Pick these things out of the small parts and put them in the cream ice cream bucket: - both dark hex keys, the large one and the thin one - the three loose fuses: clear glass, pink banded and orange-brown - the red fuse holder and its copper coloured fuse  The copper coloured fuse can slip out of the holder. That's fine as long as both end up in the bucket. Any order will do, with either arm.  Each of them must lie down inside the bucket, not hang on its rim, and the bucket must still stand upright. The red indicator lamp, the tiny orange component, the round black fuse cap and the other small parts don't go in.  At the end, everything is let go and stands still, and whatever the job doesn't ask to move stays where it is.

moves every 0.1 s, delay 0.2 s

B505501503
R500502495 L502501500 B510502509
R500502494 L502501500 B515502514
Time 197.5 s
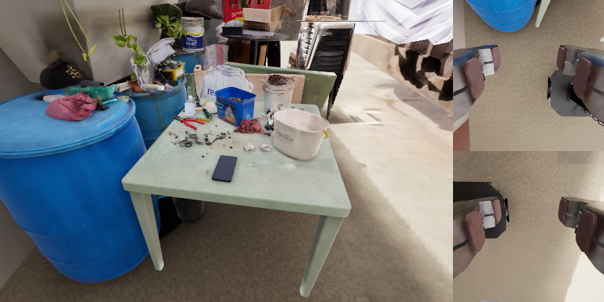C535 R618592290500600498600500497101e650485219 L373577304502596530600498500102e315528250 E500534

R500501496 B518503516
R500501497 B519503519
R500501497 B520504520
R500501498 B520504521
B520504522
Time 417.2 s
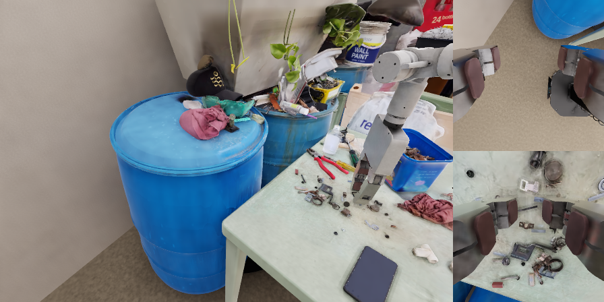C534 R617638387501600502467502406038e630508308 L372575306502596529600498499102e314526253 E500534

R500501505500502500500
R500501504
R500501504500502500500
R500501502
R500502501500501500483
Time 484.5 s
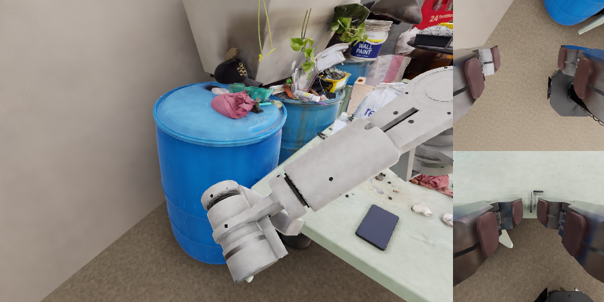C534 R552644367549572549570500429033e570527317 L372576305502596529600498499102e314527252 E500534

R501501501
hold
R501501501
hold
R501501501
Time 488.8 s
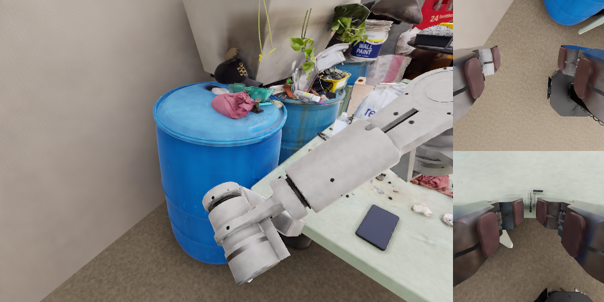C534 R552644367549572549570500429030e571527317 L372576305502596529600498499102e314527252 E500534

hold
hold
hold
hold
hold
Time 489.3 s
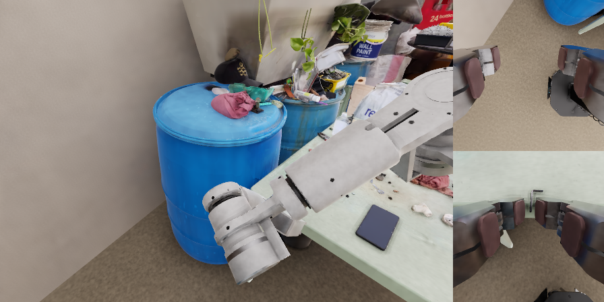C534 R552644367549572549570500429027e571527317 L372576305502596529600498499102e314527252 E500534

hold
hold
hold
hold
hold
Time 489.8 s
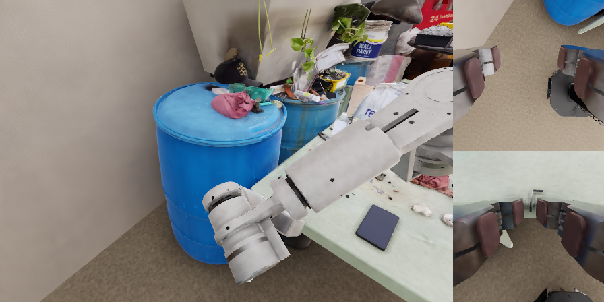C534 R552644367549572549570500429030e571527317 L372576305502596529600498499102e314527252 E500534

hold
hold
hold
hold
hold
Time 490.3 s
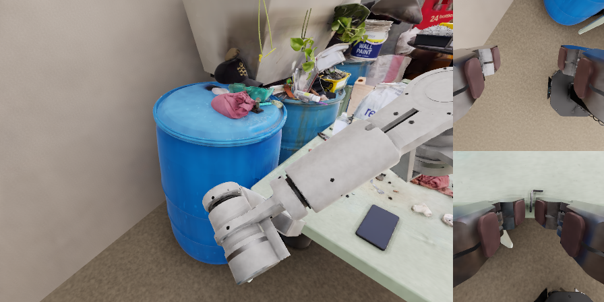C534 R552644367549572549570500429028e571527317 L372576305502596529600498499102e314527252 E500534

hold
hold
hold
hold
hold
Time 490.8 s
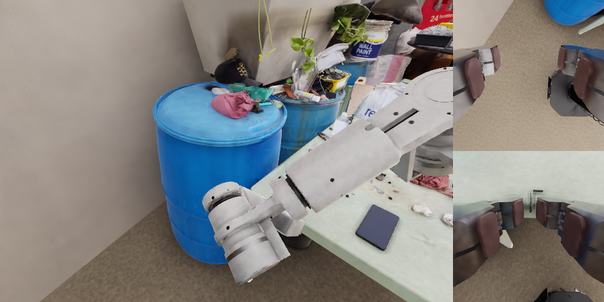C534 R552644367549572549570500429030e571527317 L372576305502596529600498499102e314527252 E500534

hold
hold
hold
hold
hold
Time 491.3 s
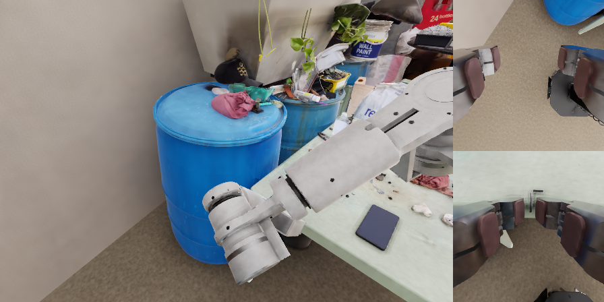C534 R552644367549572549570500429028e571527317 L372576305502596529600498499102e314527252 E500534

R500501500500500500495
R501501500500500500495
hold
R500501501500500500493
R500501501500500500494
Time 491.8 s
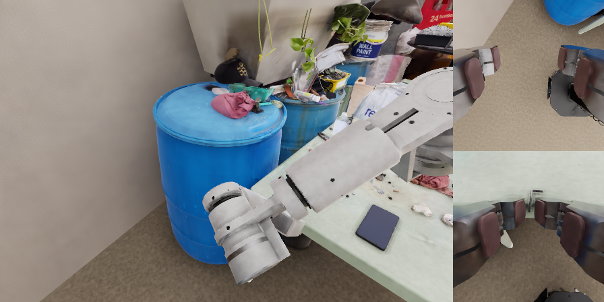C534 R552644367549572549570500429024e571527317 L372576305502596529600498499102e314527252 E500534

hold
R501501500
hold
hold
hold
hold
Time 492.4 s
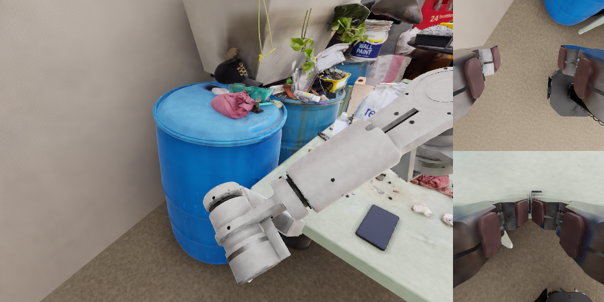C534 R553644367549572549570500429018e571527317 L372576305502596529600498499102e314527252 E500534

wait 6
R500498500
R500497500
R500496501
R500496501
R500497500
hold
hold
hold
R500495500
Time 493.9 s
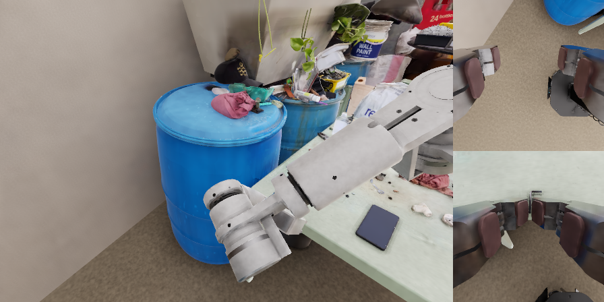C534 R553643367549572549570501429018e572526317 L372576305502596529600498499102e314527251 E500534

R500490500
R501481500494500506500
R502473500488500512500
R521466500487501515500e575453490
R538463497487501514500e585451480
R545459498488502514500
